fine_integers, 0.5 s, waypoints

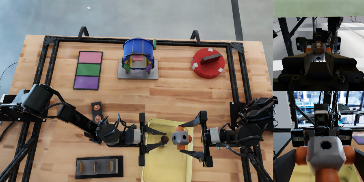R -128 -151 180, -3 100 -8, 100 3 -1, 76. L -129 -92 151, 3 -100 8, 100 3 1, 24. Camera -232 -10 863, 37 3 -93, 4 -100 -1
-12832,-15058,18024,-12502,-12740,-11477,7584,-12943,-9167,15142,11339,11573,-12219,2427

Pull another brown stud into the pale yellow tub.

-12816,-15458,18624,-12081,-12304,-11738,3530,-13128,-9170,15398,11193,11572,-12342,22
